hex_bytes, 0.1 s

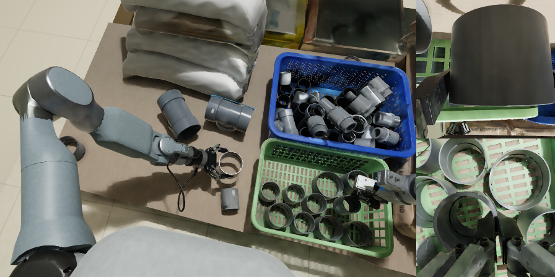R 479 880 136, -20 98 7, 35 0 94, 5. L 88 943 263, 82 58 -1, 1 0 100, 88. Camera 1026, 0 93 37, 100 0 0

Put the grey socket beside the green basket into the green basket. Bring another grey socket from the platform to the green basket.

7E28078057F58077F7FFF82180781E7FA8087FA484
